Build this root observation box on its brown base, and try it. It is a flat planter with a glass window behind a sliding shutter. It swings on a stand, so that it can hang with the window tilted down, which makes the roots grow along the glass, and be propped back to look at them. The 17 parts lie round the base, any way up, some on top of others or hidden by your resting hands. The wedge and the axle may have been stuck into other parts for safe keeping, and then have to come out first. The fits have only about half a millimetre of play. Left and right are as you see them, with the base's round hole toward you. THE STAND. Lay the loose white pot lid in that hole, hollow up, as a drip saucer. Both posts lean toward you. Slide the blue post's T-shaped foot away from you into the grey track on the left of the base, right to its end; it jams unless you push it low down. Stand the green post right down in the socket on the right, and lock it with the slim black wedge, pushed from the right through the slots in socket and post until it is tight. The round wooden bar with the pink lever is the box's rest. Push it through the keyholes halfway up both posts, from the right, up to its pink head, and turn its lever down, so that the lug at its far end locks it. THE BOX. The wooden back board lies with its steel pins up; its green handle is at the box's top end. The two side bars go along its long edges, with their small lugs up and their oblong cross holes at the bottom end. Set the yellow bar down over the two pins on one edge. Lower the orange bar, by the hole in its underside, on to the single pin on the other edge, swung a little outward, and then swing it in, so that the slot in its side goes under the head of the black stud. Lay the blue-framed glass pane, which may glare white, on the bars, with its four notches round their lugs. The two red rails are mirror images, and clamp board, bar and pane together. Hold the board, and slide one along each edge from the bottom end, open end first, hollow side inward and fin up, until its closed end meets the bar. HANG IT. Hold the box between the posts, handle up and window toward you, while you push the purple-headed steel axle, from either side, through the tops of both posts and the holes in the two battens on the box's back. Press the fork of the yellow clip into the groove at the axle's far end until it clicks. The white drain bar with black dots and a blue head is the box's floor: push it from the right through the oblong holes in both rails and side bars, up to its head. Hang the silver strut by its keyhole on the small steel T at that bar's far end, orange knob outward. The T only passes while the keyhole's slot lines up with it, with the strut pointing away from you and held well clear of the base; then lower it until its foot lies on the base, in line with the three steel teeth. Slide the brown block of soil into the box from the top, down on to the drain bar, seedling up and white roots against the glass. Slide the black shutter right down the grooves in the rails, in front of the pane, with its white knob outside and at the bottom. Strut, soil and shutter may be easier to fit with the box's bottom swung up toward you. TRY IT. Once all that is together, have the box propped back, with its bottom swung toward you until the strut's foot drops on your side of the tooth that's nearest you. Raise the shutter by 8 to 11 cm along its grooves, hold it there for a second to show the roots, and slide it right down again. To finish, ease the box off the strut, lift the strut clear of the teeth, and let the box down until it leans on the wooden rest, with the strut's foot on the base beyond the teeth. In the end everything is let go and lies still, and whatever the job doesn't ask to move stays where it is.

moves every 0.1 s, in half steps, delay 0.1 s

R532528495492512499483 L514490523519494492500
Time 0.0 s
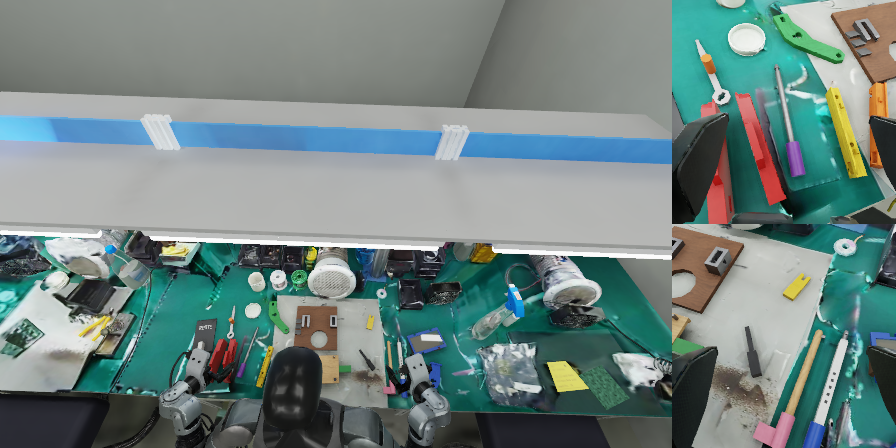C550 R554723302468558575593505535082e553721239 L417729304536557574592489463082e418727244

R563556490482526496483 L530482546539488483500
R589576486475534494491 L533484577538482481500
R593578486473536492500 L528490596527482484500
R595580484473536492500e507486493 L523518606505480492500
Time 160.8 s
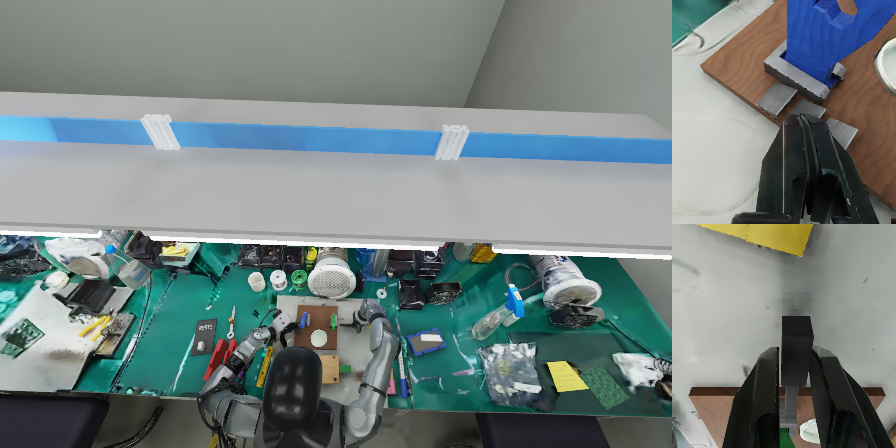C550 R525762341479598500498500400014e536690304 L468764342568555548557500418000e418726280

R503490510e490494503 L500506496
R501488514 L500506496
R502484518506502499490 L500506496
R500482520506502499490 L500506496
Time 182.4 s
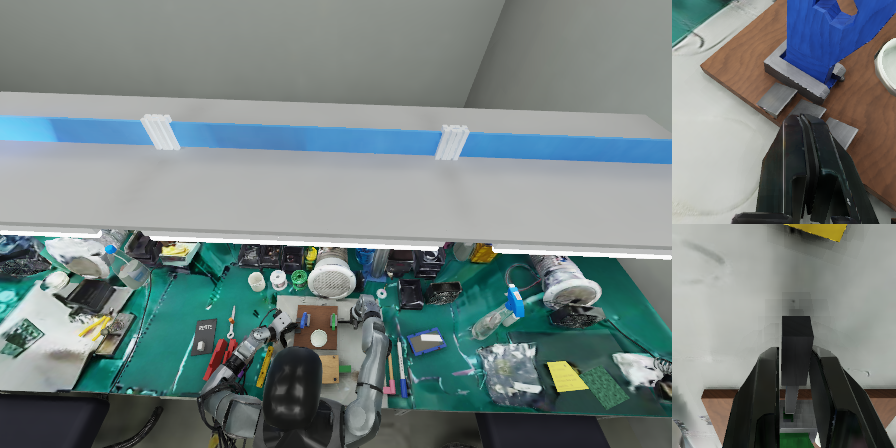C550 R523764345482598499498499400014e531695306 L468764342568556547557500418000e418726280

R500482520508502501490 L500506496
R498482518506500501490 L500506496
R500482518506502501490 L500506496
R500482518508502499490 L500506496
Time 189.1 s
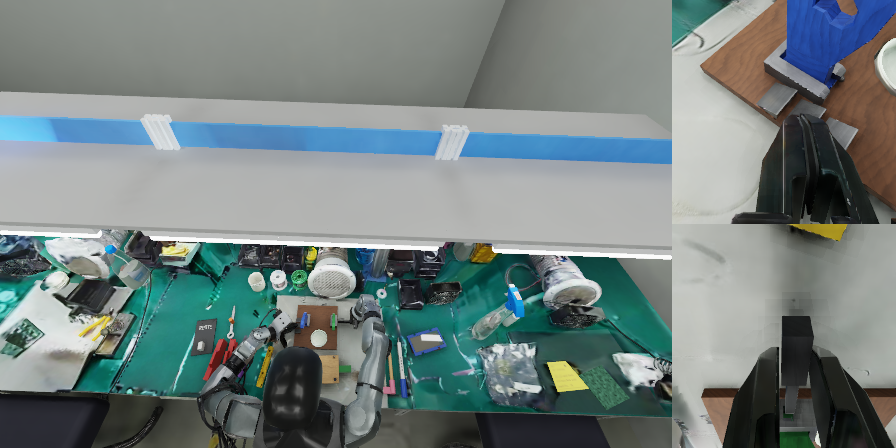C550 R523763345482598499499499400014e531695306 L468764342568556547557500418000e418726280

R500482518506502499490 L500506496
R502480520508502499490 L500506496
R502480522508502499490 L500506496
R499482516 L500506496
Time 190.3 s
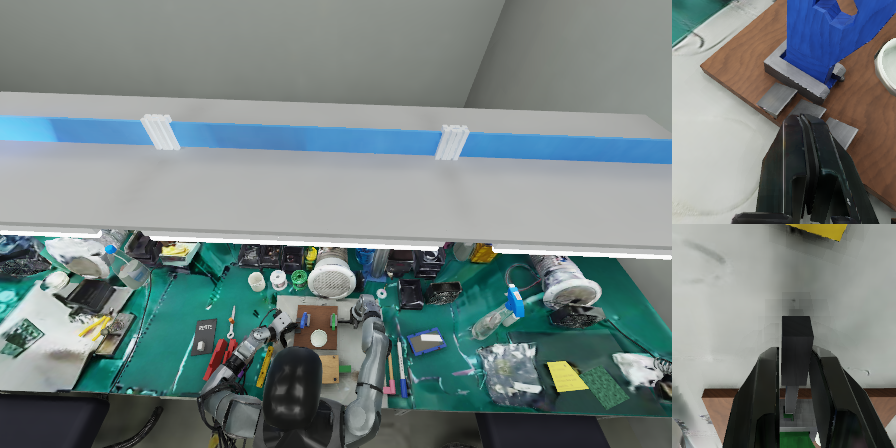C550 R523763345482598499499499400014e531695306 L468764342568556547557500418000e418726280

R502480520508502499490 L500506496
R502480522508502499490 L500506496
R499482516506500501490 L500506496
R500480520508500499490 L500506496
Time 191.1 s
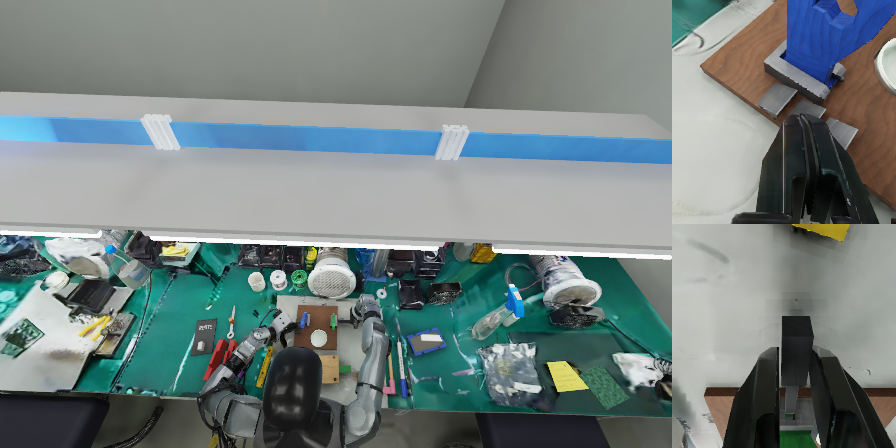C550 R523763346482598500499499400014e531695306 L468764342568556547557500418000e418726280

R499484516506502499490 L500506496
R502480524508502499490 L500506496
R502482520508502499490 L500506496
R502482520508502499490 L500506496
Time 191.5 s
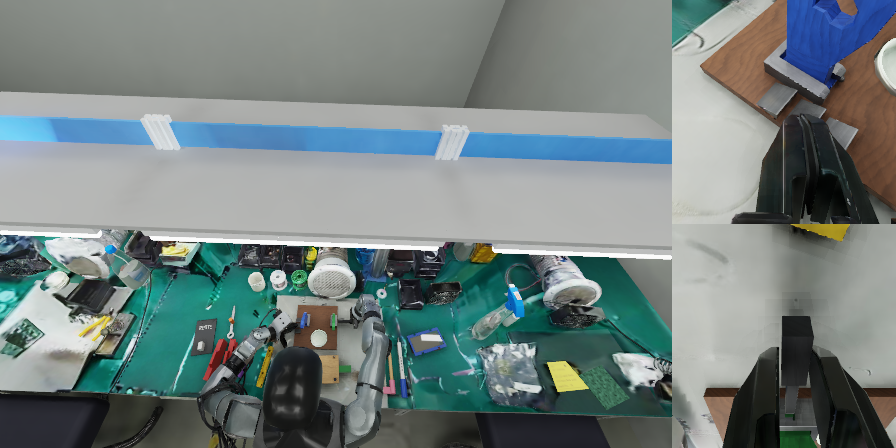C550 R523763346482598500498500400014e531695306 L468764342568556547557500418000e418726280

R499484516506502501490 L500506496
R500480520508502499490 L500506496
R500480520508502499490 L500506496
R500482518506502499490 L500506496
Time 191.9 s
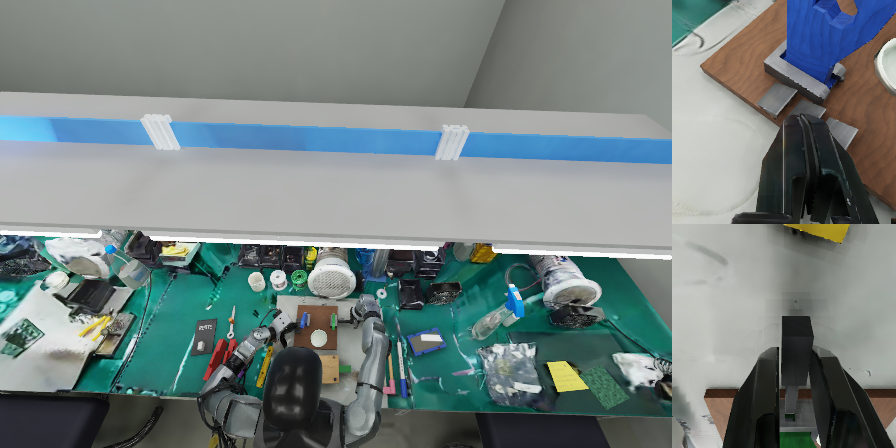C550 R523763345482598500498499400014e531695306 L468764342568556547557500418000e418726280

R502480520508502499490 L500506496
R502480520508502499490 L500506496
R499482516506500501490 L500506496
R500480520508502499490 L500506496
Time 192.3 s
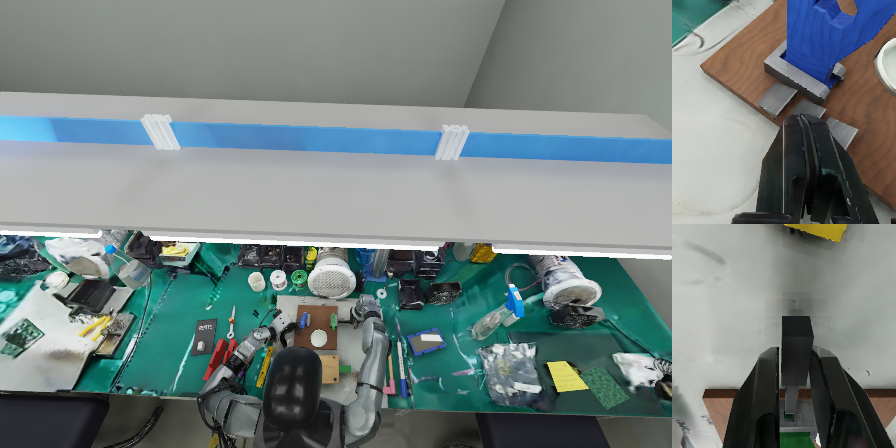C550 R523763345482598500498499400014e531695306 L468764342568556547557500418000e418726280

R500480520508502499490 L500506496
R500482518506502499490 L500506496
R502480520508502499490 L500506496
R502480522508502499490 L500506496
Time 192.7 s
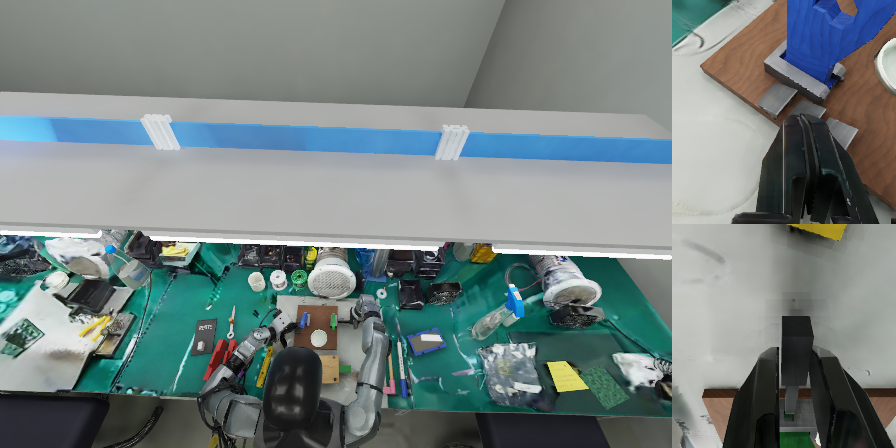C550 R523763345483598500498500400014e531695306 L468764342568556547557500418000e418726280

R499482516506500501490 L500506496
R500482520508500499490 L500506496
R500482518506500499490 L500506496
R501484516506502499490 L500506496
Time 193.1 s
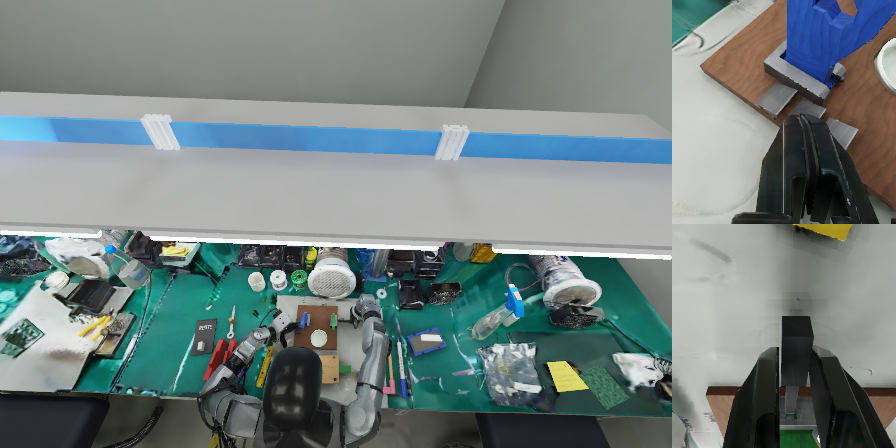C550 R523763346482598500498500400014e531694306 L468764342568556547557500418000e418726280

R502484518506502499490 L500506496
R499484516506502499490 L500506496
R500484518508502499490 L500506496
R499484516506502499490 L500506496
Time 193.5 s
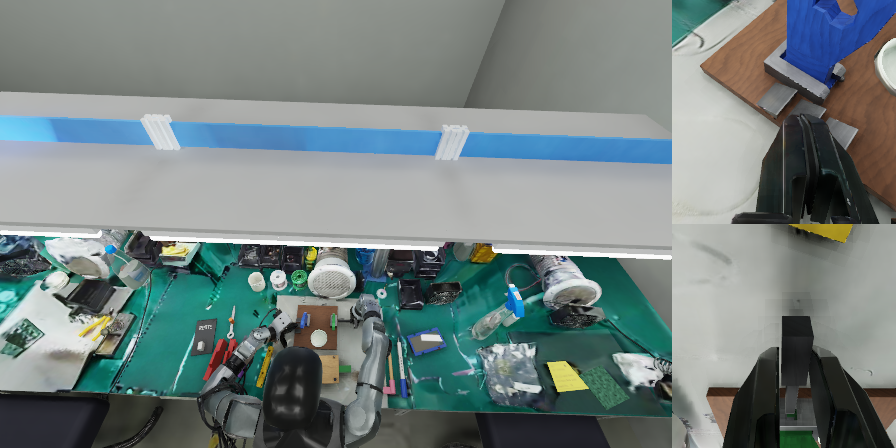C550 R523763346482598500498500400014e531695306 L468764342568556547557500418000e418726280

R500482518508502499490 L500506496
R502480520508502499490 L500506496
R500480520508502499490 L500506496
R502480520508502499490 L500506496
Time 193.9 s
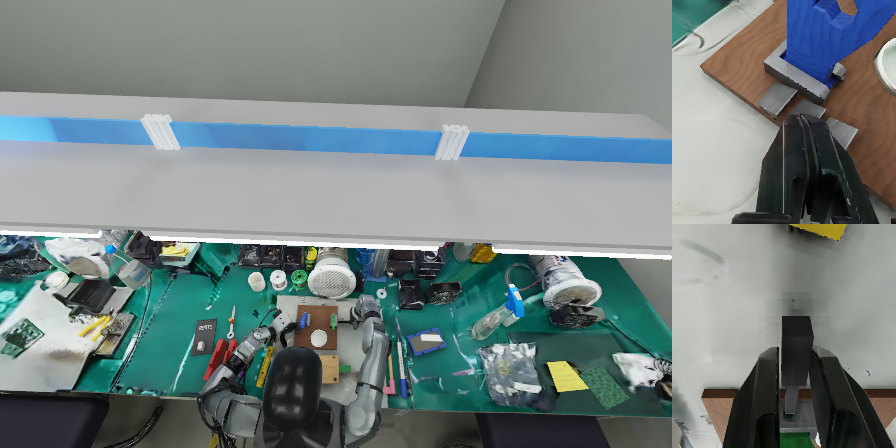C550 R523764345482598500498499400014e531695306 L468764342568556547557500418000e418726280

R502480520508502499490 L500506496
R502480520506500499490 L500506496
R502478520508500499490 L500506496
R502478522508502499490 L500506496
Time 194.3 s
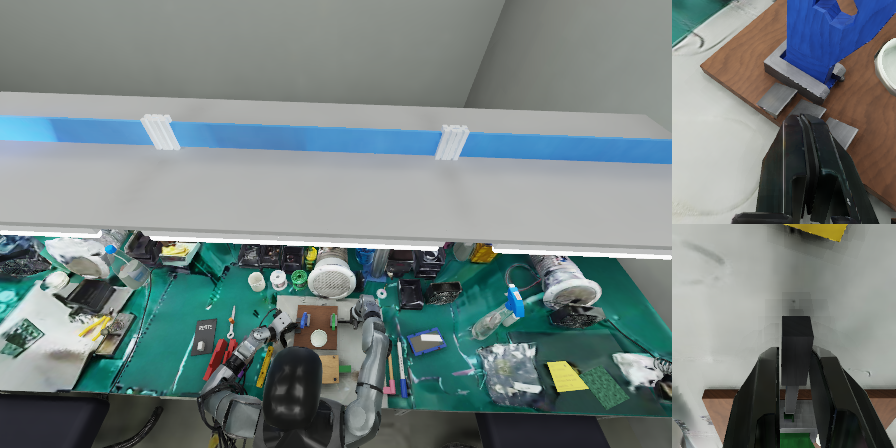C550 R523763345482598500498500400014e531695306 L468764342568556547557500418000e418726280

R497482516506500499490 L500506496
R500482520508502499490 L500506496
R500482520508502499490 L500506496
R500482518506500499490 L500506496
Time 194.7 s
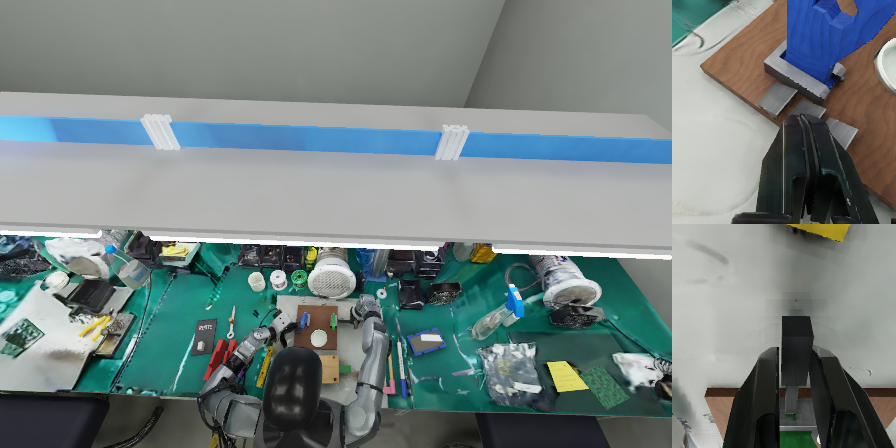C550 R523763345482598500498500400014e531694306 L468764342568556547557500418000e418726280

R502482518506502499490 L500506496
R500482520508502499490 L500506496
R499484516506502499490 L500506496
R499482516506502499490 L500506496
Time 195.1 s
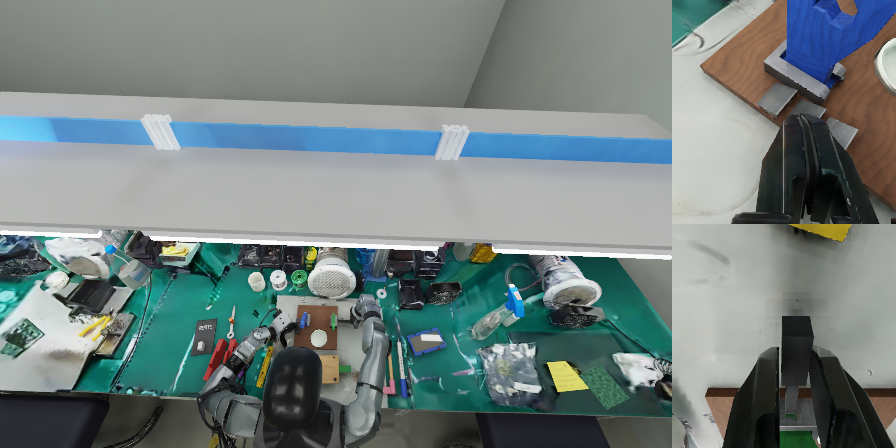C550 R523763346482598500498500400014e531695306 L468764342568556547557500418000e418726280

R500480518506500499490 L500506496
R500482518508500499490 L500506496
R498480520508502499490 L500506496
R496482518506500499490 L500506496
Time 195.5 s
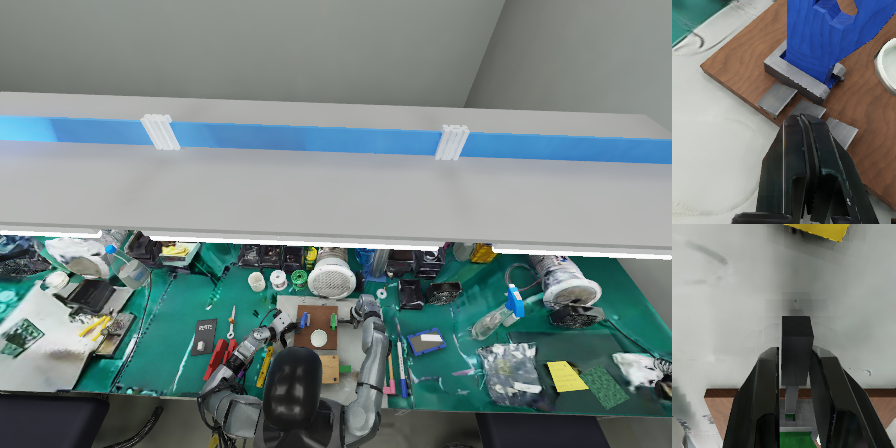C550 R523763345482598500498499400014e531695306 L468764342568556547557500418000e418726280

R498480520508502499490 L500506496
R496478522508500499490 L500506496
R494480519506500499490 L500506496
R496480520508502499490 L500506496
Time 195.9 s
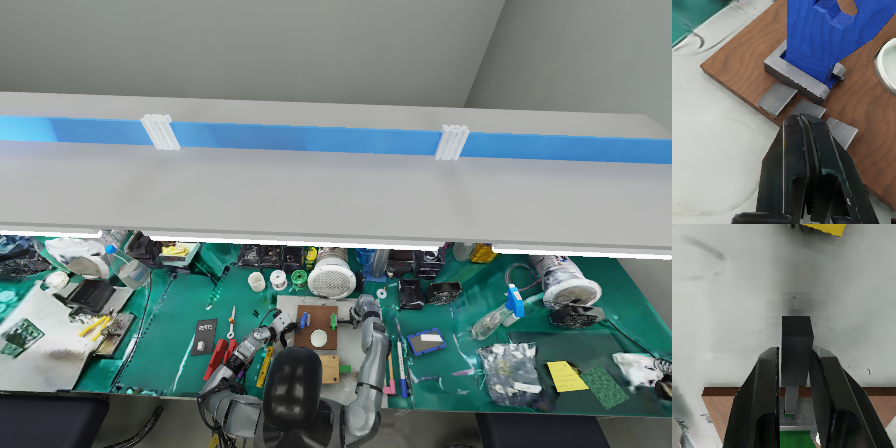C550 R522763345483598500498500400014e531694306 L468764342568556547557500418000e418726280

R496480520508502499490 L500506496
R494480519506502501490 L500506496
R492478521508502499490 L500506496
R488478521508502501490 L500506496
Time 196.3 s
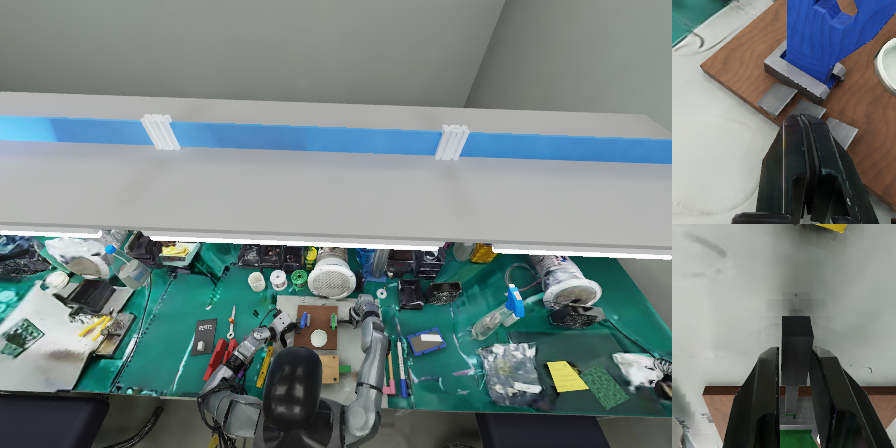C550 R522763346483599500498500400014e531694306 L468764342568556547557500418000e418726280

R487480517506500501490 L500506496
R488482519506498501490 L500506496
R488482519506498501490 L500506496
R488482519508500503490 L500506496
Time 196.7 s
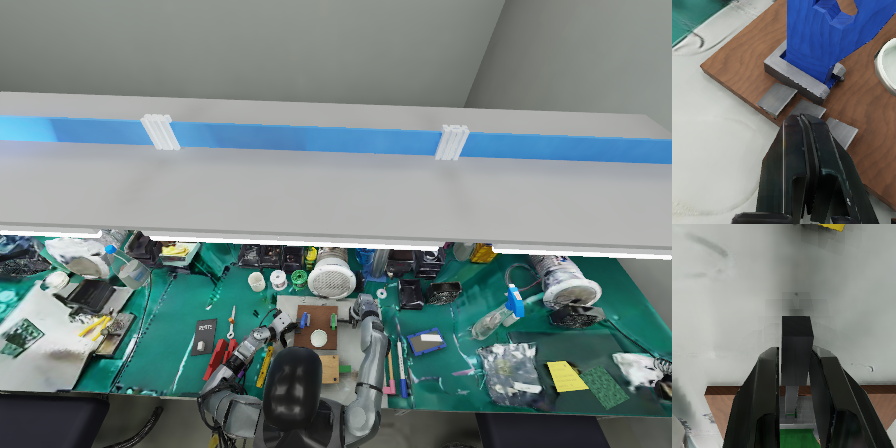C550 R522763346484599500497499400014e530694306 L468764342568556547557500418000e418726280

R488482519508500503490 L500506496
R487482517508498503490 L500506496
R488480519506498503490 L500506496
R487480517506498503490 L500506496
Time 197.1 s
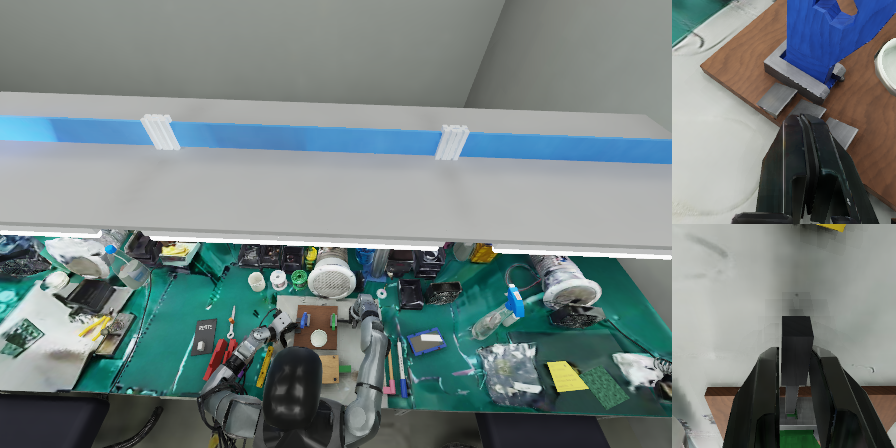C550 R522763346484599500497500400014e530694306 L468764342568556547557500418000e418726280

R488480519508498503490 L500506496
R487480517508500503490 L500506496
R487480517506498503490 L500506496
R488480519506498501490 L500506496
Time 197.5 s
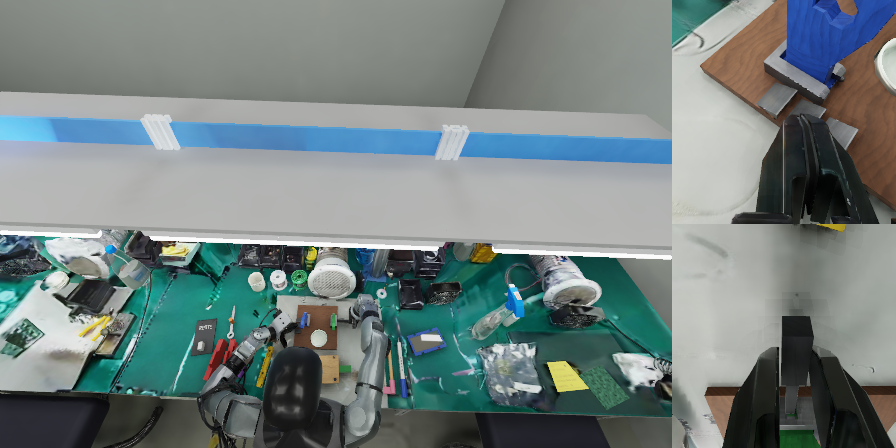C550 R522763346484599500497500400014e530694306 L468764342568556547557500418000e418726280

R488480521508498501490 L500506496
R488480519508498503490 L500506496
R487480517508498503490 L500506496
R487480517506498503490 L500506496
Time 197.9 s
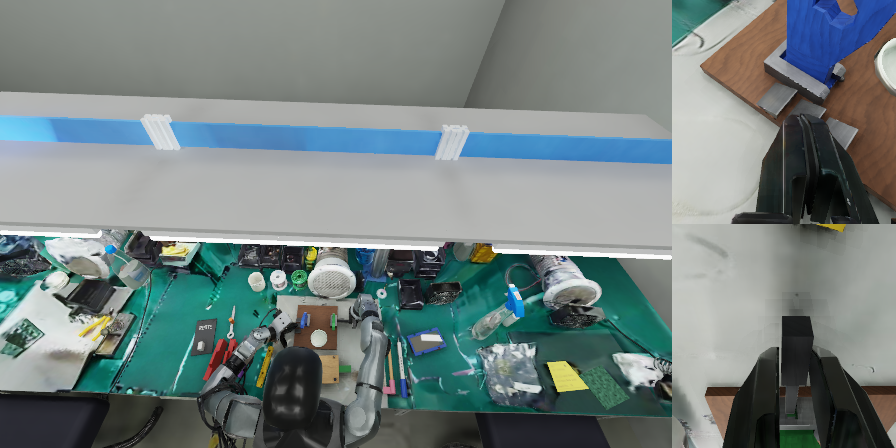C550 R522763346484599500497499400014e530694306 L468764342568556547557500418000e418726280

R488480519506498503490 L500506496
R488480519506498501490 L500506496
R488480519508498503490 L500506496
R488480519508500503490 L500506496
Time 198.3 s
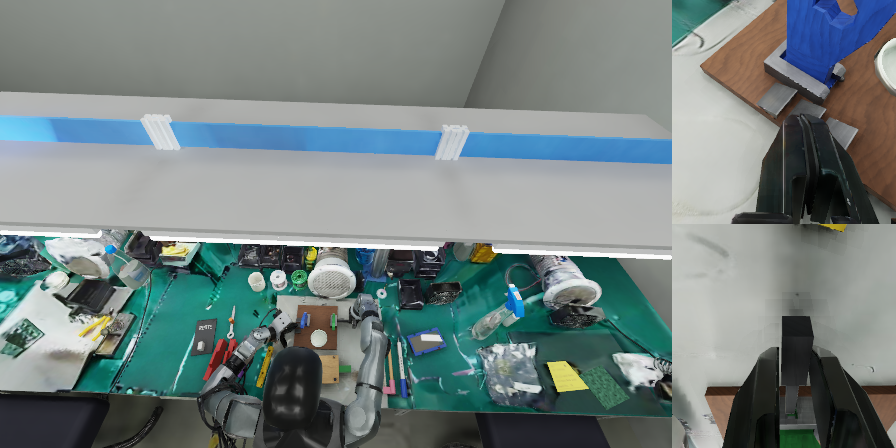C550 R522763346484599500497499400014e530694306 L468764342568556547557500418000e418726280

R487480517506498503490 L500506496
R487480517506498501490 L500506496
R488480519508498503490 L500506496
R494480519508498503490 L500506496
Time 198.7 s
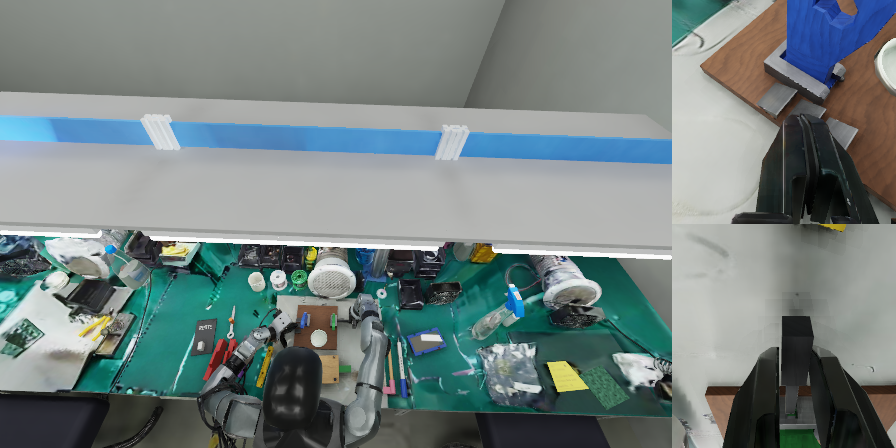C550 R522763346484599500497500400014e530694306 L468764342568556547557500418000e418726280

R498480518506498505490 L500506496
R498480518506498505490 L500506496
R498480520506500503490 L500506496
R496480520506502501490 L500506496
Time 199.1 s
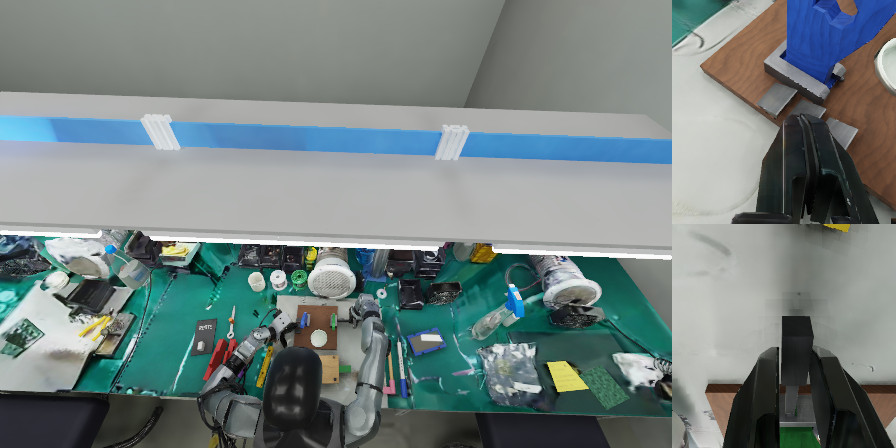C550 R522763346482598500499500400014e531695306 L468764342568556547557500418000e418726280

R494480523508502501490 L500506496
R494480519506502501490 L500506496
R495480516506502501490 L500506496
R493480515506500501490 L500506496
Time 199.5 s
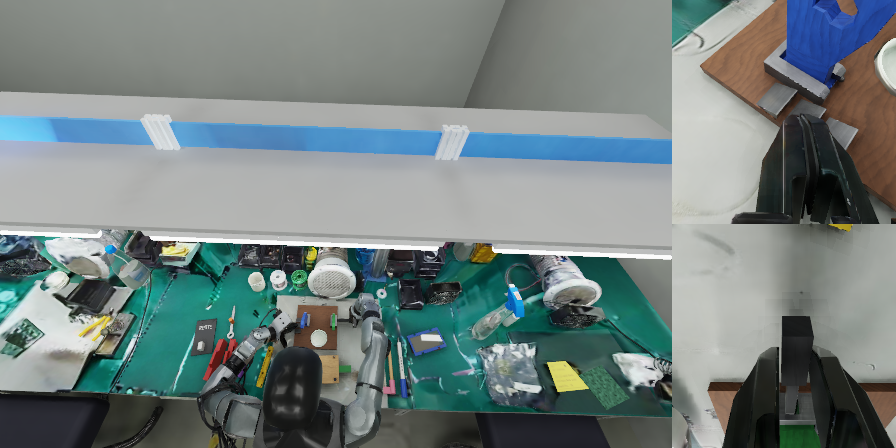C550 R522763346482598500498500400014e531695306 L468764342568556547557500418000e418726280

R493480515506500501490 L500506496
R493480515508500501490 L500506496
R493482515508500501490 L500506496
R493484515506500501490 L500506496
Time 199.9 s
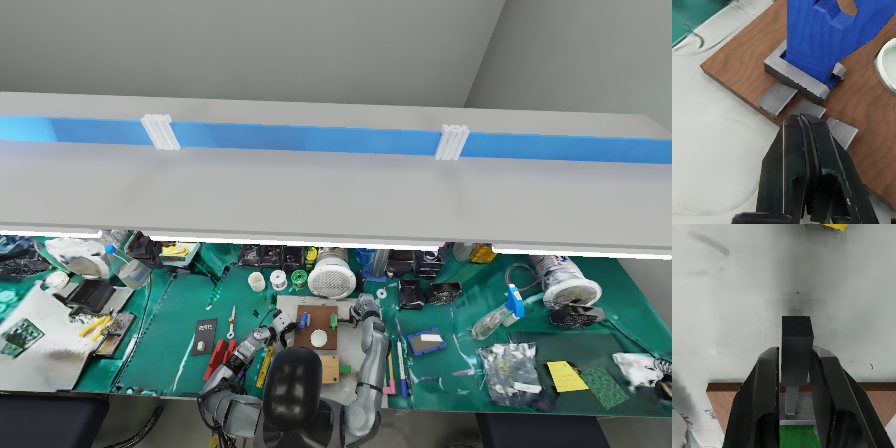C550 R522763346482598500497500400014e531694306 L468764342568556547557500418000e418726280

R493486517506498501490 L500506496
R494486519506498499490 L500506496
R494488521506500501490 L500506496
R494486521506500501490 L500506496
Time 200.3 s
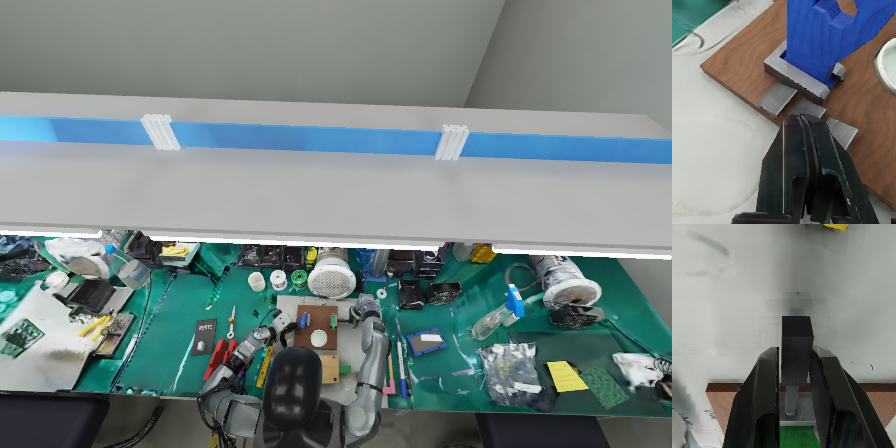C550 R522763346482598500498500400014e531694306 L468764342568556547557500418000e418726280

R494482523508500501490 L500506496
R494478523508500501490 L500506496
R494476523506500501490 L500506496
R492474521508500501490 L500506496
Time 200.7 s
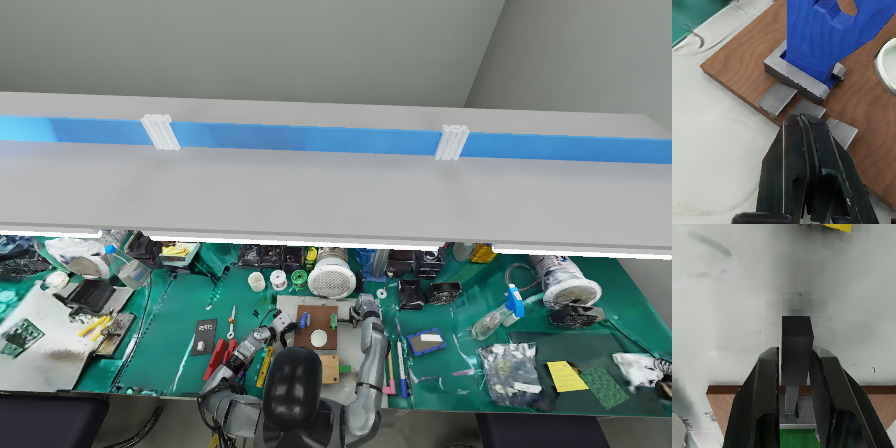C550 R522763346482598500498500400014e530695306 L468764342568556547557500418000e418726280

R491474517508500501490 L500506496
R491478511506500501490 L500506496
R491480511506500501490 L500506496
R493482511506498501490 L500506496
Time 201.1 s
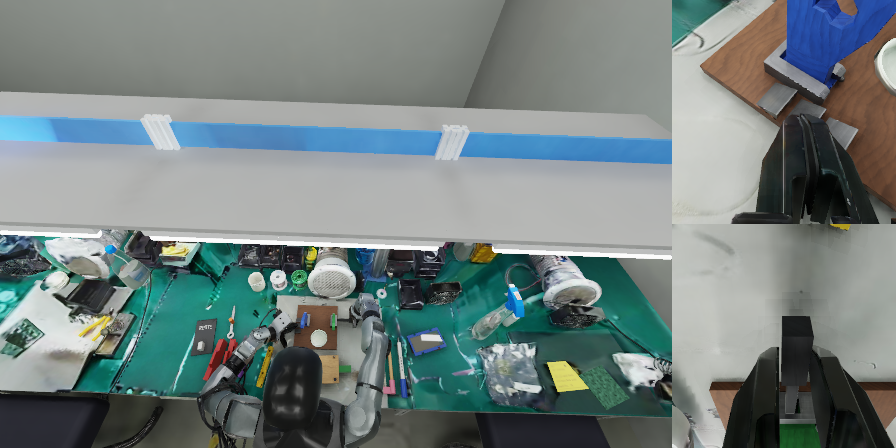C550 R522762346482598501497500400014e531694306 L468764342568556547557500418000e418726280

R491484509506498501490 L500506496
R491488513506498501490 L500506496
R491490515506498501490 L500506496
R492488521506498501490 L500506496
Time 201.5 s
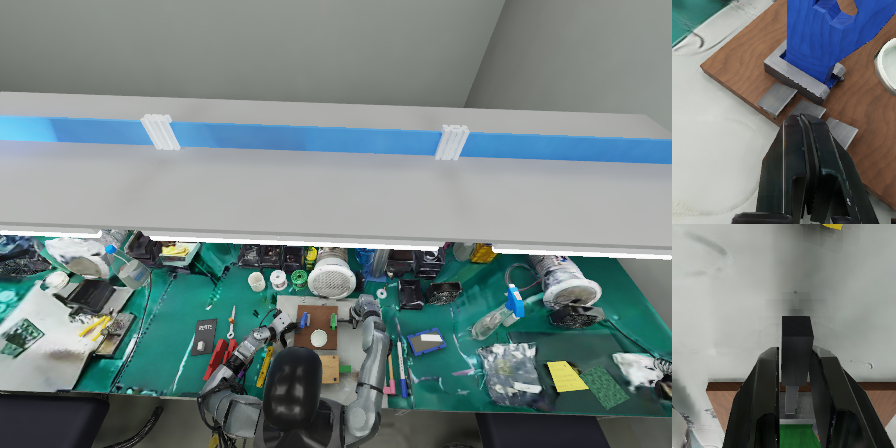C550 R522763346482598501497500400014e531693306 L468764342568556547557500418000e418726280

R492488523506498501490 L500506496
R492486521506498501490 L500506496
R492482523508500501490 L500506496
R492480523506500501490 L500506496
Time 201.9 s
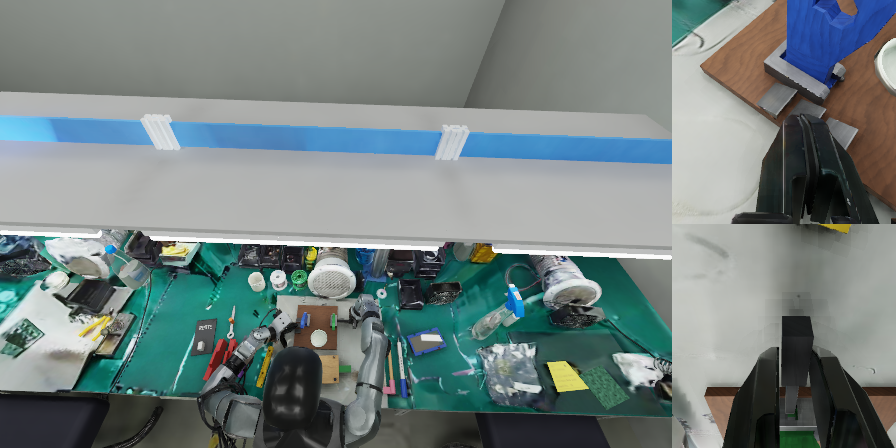C550 R522764346482598500498500400014e530695306 L468764342568556547557500418000e418726280

R492480523506500501490 L500506496
R492478521508500503490 L500506496
R489476515508500503490 L500506496
R487476513506500503490 L500506496
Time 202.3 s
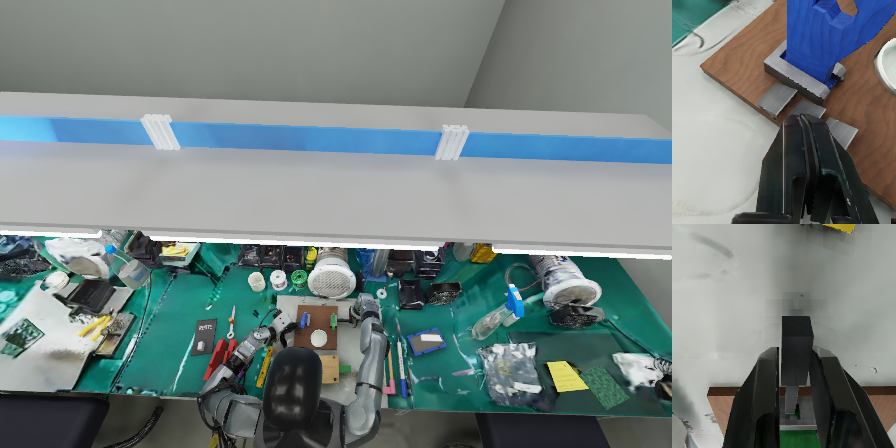C550 R522763346482598500498499400014e530696306 L468764342568556547557500418000e418726280

R485478515506498501490 L500506496
R485480517508498501490 L500506496
R485478517508498501490 L500506496
R485480517506496501490 L500506496
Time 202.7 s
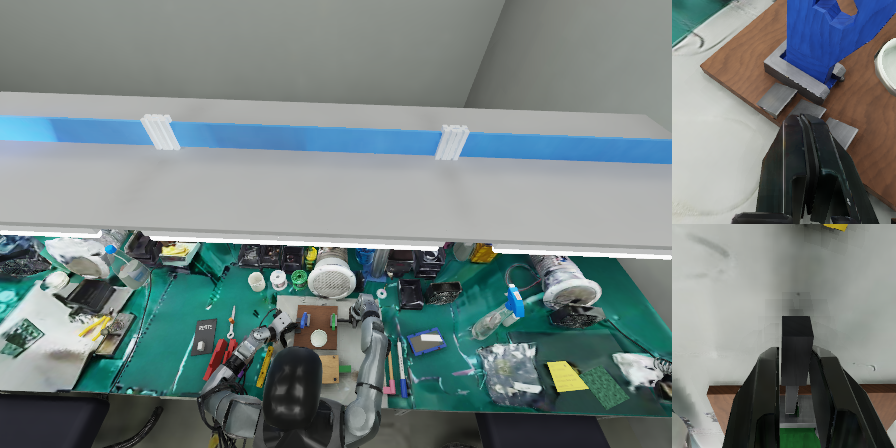C550 R522763346483598500496500400014e531695306 L468764342568556547557500418000e418726280

R485480517506496503490 L500506496
R486480519508496503490 L500506496
R485480517508496503490 L500506496
R485480517506498503490 L500506496
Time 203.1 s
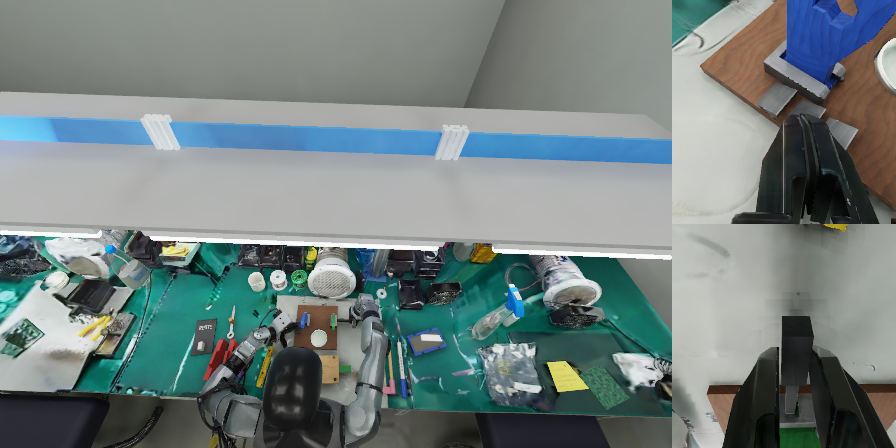C550 R522763346483599500497500400014e530694306 L468764342568556547557500418000e418726280

R485480517506498503490 L500506496
R486480519506498503490 L500506496
R485480517508498503490 L500506496
R486480519508498503490 L500506496
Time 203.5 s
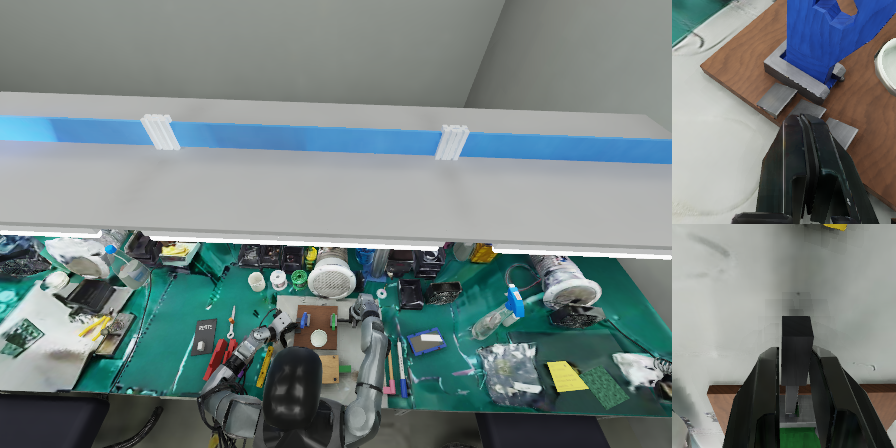C550 R522763346483599500497499400014e530694306 L468764342568556547557500418000e418726280

R485482515506496503490 L500506496
R486480519506496503490 L500506496
R486480519506496503490 L500506496
R486480519508498503490 L500506496
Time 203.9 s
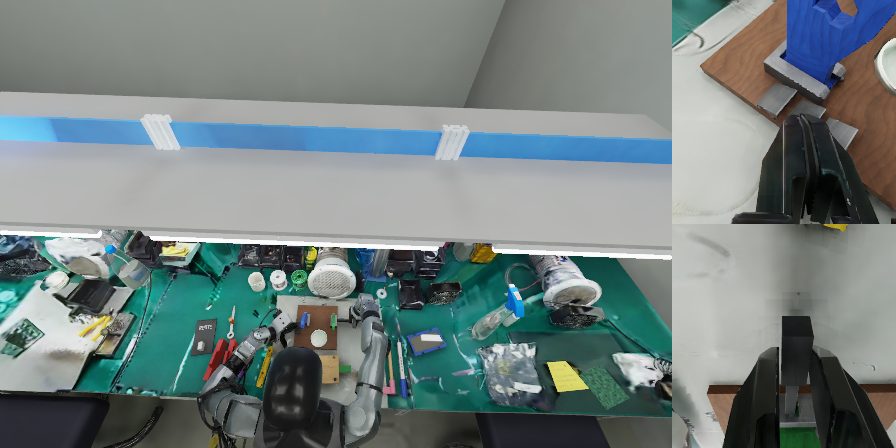C550 R522763346483599500497499400014e531694306 L468764342568556547557500418000e418726280

R485480517508498503490 L500506496
R485482515506498503490 L500506496
R485480517506498503490 L500506496
R486480519506498503490 L500506496
